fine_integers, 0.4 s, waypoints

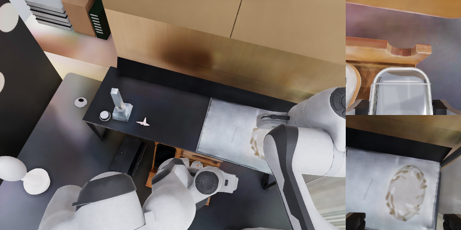R 330 -313 433, 23 -1 -97, -2 -100 0, 78. L 248 -146 90, 29 -19 -94, -18 -97 14, 55. Camera 8 6 1133, 43 2 -90, 8 -100 1
33008,-31331,43326,31160,-295,3697,7776,24800,-14635,8954,29283,-2369,4567,5494

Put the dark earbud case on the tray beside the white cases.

33008,-31330,43325,31160,-295,3697,7799,25102,-14655,9088,29042,-2700,4607,5037
